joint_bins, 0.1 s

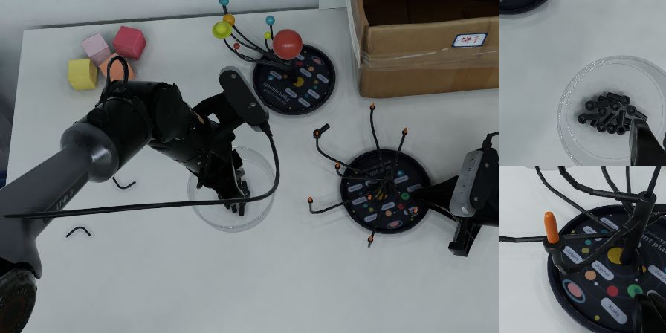R joints -6 130 -48 -83 -58 13, 355 -159 16, 31 79 -52, 93 -36 0, 0. L joints -22 111 -75 -16 45 46, 368 92 103, 13 -26 -96, -86 -50 2, 14. Camera 20 -23 884, 40 11 -91, 2 -99 -11

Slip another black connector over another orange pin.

128 128 128 128 128 128 0 132 130 136 123 122 140 34
